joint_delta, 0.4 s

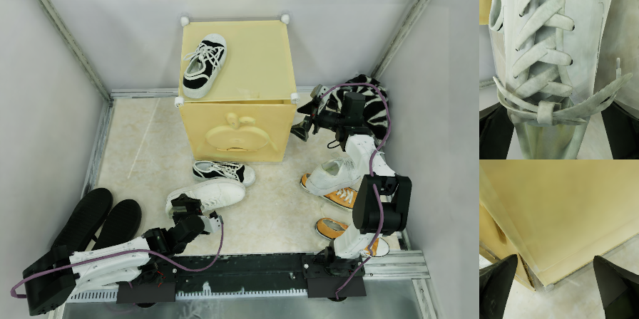R joints -5 98 71 -2 -62 -25, 445 -202 226, 49 84 -22, 86 -51 -2, 86. L joints -63 54 12 -3 -38 40, 204 175 64, 81 -22 -54, -58 -17 -79, 85. Camera -113 4 996, 47 -1 -88, -3 -100 0

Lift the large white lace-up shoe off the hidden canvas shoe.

L498496496523519504449
